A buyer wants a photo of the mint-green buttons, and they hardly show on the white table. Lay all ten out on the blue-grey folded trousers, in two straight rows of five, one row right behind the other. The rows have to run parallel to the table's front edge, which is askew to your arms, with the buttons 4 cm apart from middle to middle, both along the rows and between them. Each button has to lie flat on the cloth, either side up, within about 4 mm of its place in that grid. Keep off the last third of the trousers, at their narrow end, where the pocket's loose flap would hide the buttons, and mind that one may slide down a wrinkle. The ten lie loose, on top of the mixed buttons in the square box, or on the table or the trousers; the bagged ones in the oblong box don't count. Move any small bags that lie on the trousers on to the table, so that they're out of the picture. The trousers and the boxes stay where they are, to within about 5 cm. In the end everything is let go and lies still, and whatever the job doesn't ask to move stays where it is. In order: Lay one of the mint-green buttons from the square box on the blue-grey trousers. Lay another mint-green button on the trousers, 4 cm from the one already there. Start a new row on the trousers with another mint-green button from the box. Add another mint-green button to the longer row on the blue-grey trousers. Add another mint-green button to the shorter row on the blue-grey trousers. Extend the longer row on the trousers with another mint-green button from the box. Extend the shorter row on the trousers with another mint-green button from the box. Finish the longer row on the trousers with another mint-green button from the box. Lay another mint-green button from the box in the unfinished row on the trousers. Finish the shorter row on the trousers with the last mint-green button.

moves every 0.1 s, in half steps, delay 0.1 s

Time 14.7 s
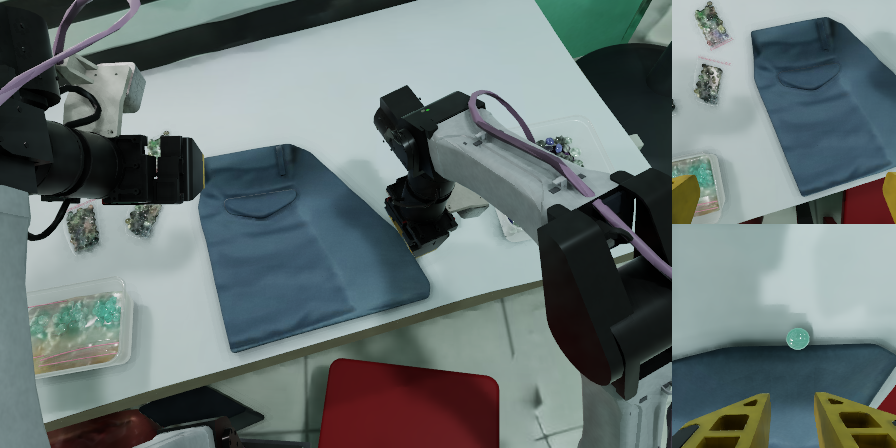C562 R506669329486599494546501411022 L436607324503588547600499495094

R498494500
R498494500
R498494500
R500494502
R500494502
R500494502
R498494502
R498494502
R504504504500500500509
R508512505500500502509
R509516505500500500505
R513520506
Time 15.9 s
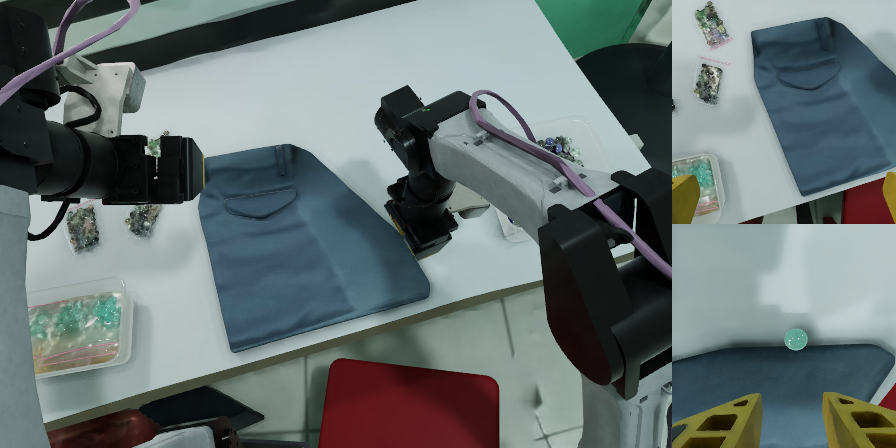C562 R507669329486599493545500411030 L436607324503588547600499495094

R514522504
R510524501
R506526501
R504526500
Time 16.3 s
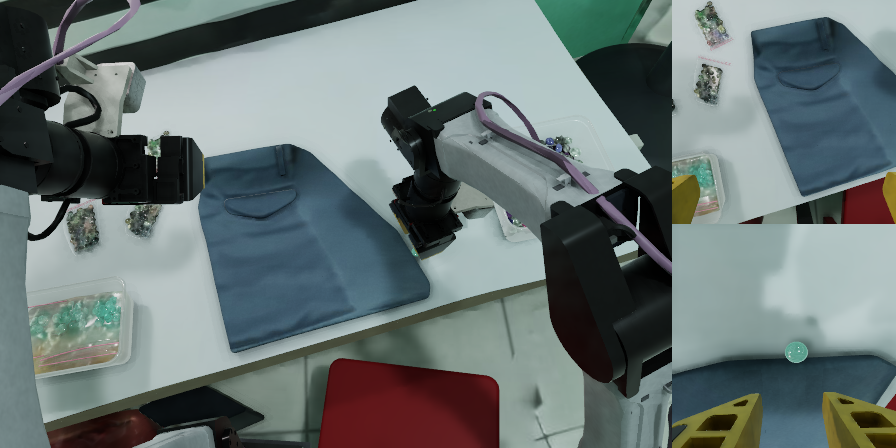C562 R508671329486599494544500410030 L436607324503588547600499495094

R502526500
R502526500
R504526498
R504524498
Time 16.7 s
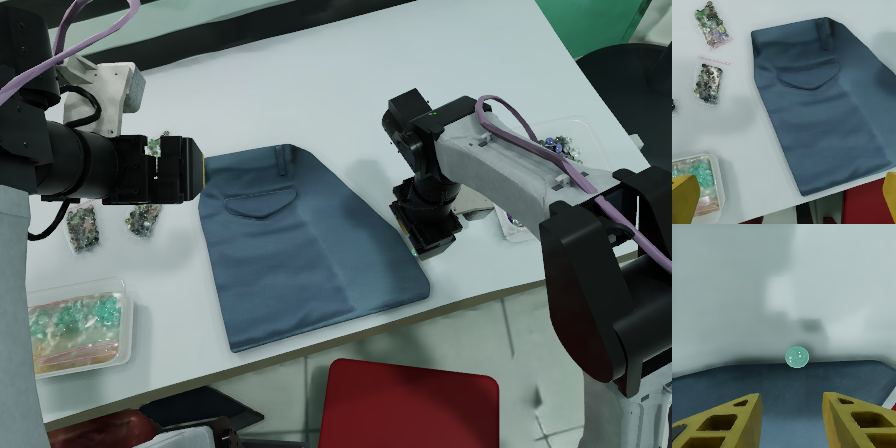C562 R508672329486599494544501410030 L436607324503588547600499495094

R504522496
R504520498
R504520498
R504520496
R504520496
R504520496
R504520496
R504520496
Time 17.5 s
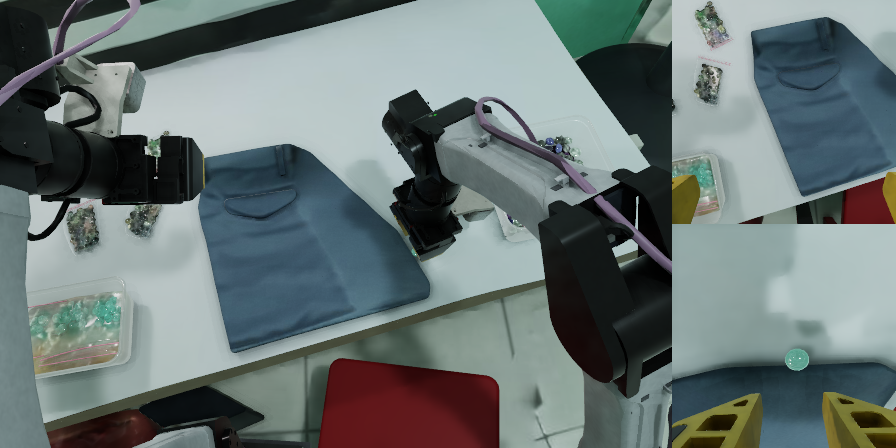C562 R508672329486599494544501410030 L436607324503588547600499495094

R504518498
R502514500
R502514498
R502514498
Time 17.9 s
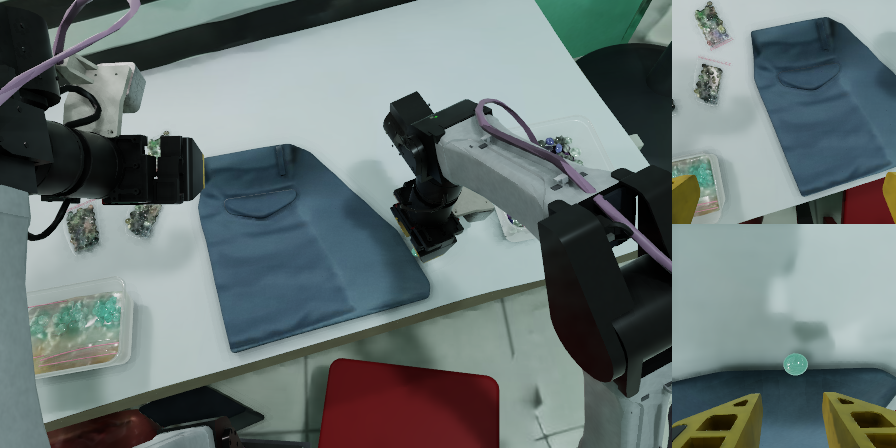C562 R508673329486599494545501411030 L436607324503588547600499495094

R500512498
R502512498
R502512498
R502512498
R500512498
R500512498
R502510498
R500508498
R500506500
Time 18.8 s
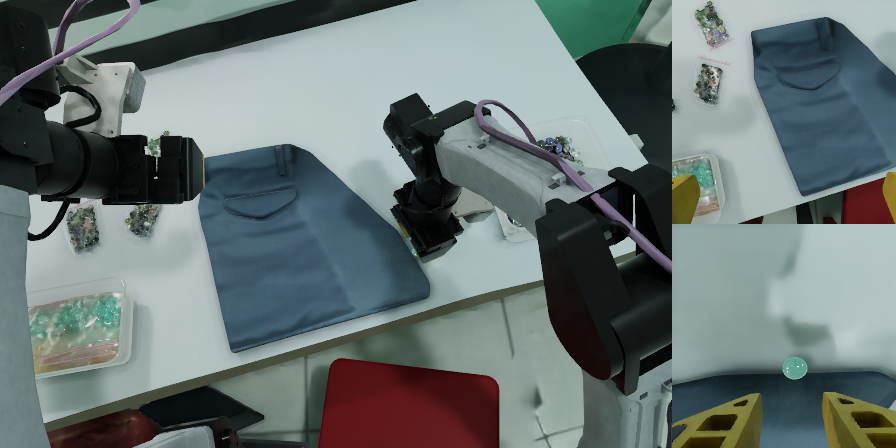C562 R508674329486599494545501411030 L436607324503588547600499495094

R500506500
R500506500
R500506500
R500514500
R500518500
R500520500
